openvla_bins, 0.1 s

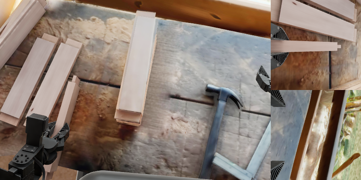R 425 -79 804, -4 -66 75, 100 -7 -1, 108. L -237 117 859, 13 -34 93, 98 21 -5, 26. Camera 922, 0 -23 -97

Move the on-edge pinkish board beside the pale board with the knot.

128 128 128 128 128 128 255 128 128 128 128 128 128 119
